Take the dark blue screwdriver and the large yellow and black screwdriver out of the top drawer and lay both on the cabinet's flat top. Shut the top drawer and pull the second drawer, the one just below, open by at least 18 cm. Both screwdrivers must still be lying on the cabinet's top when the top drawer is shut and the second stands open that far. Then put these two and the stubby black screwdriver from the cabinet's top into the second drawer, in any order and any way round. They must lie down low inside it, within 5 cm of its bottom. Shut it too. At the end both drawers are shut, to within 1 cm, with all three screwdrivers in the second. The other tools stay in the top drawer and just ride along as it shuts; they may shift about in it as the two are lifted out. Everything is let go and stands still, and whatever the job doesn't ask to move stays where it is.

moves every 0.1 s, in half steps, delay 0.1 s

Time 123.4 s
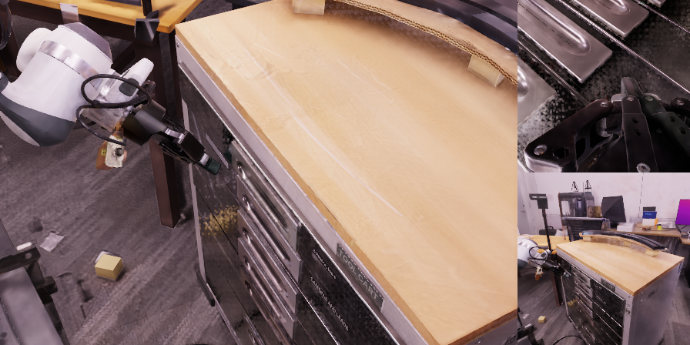C543 R477671438581556481467569564000e377541399

R419416449494502501540
R437406454494504501540
R451412461495504503540
R470442471495502505540
R484468479493500506540
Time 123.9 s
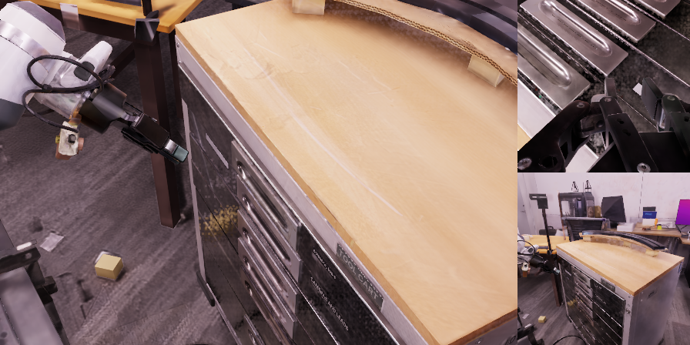C543 R465659433581555481468569565035e369529391

R494486485493500504540
R499494490492498502539
R501496496492498500530
R500496500492498500521
R500496502492498502512
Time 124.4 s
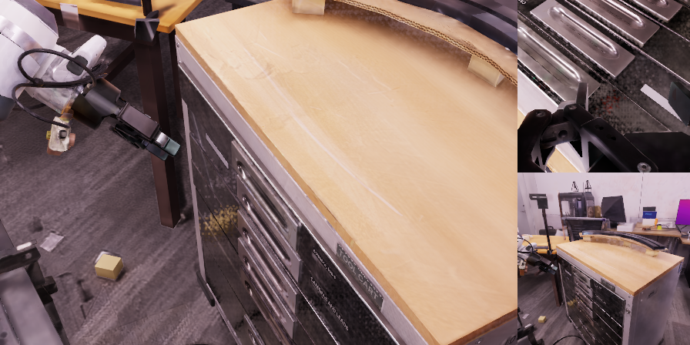C543 R464656430580556480468569565081e369525389

R499498502
R497500505
R497502505
R499504502
R500504502
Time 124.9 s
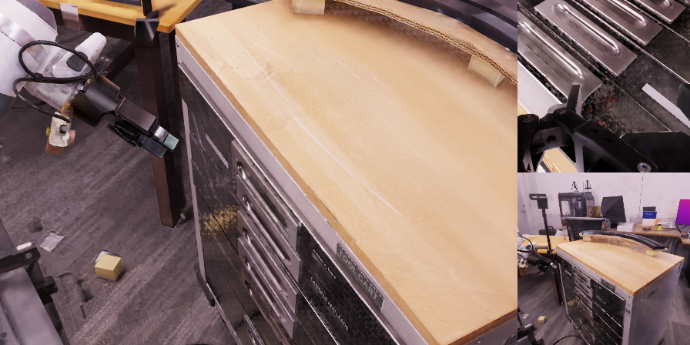C543 R464655430581556480467571562088e370524388

R500504500
hold
hold
hold
hold
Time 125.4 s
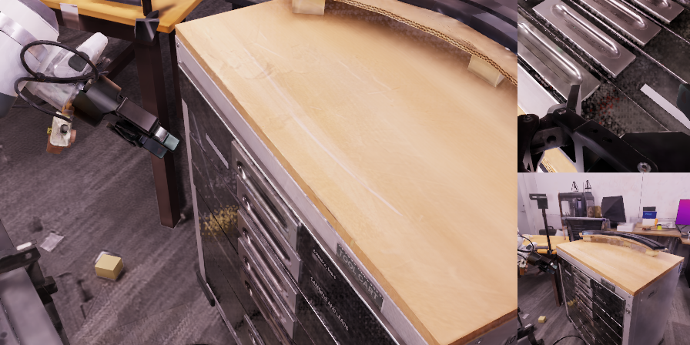C543 R464656431580556479467571562088e370524389

hold
hold
hold
hold
hold
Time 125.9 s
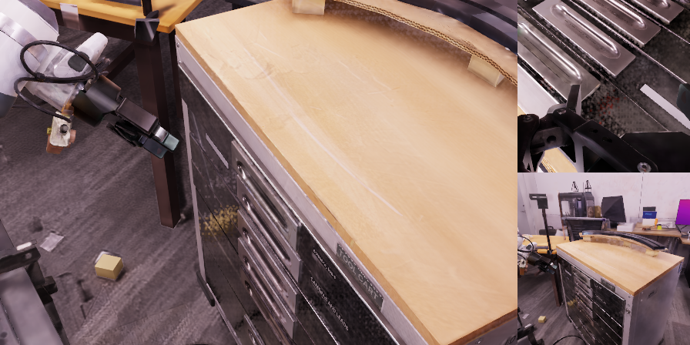C543 R464656431580556479467571562088e370524389

hold
hold
hold
hold
hold
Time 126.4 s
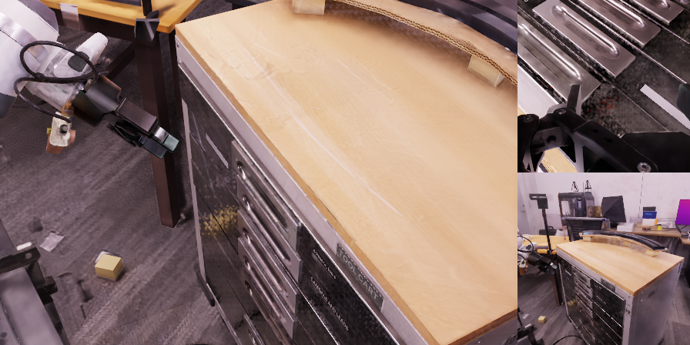C543 R464656431580556479467571563088e370524389

done
